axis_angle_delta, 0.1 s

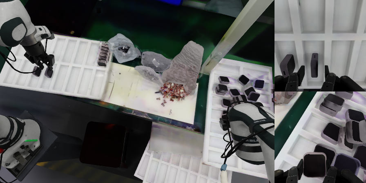R 615 -358 42, 29 27 -92, 76 -65 5, 48. L 305 525 69, -23 -13 -97, 44 -90 1, 45. Camera 245 -95 853, 27 20 -94, 58 -81 0

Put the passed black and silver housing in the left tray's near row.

right position: -0.1 0.0 0.3; rotation: -0.90 -0.09 0.43 0.1; gripper: 0.8
left position: 1.2 -1.7 5.5; rotation: -0.78 -0.57 -0.26 2.1; gripper: 4.6
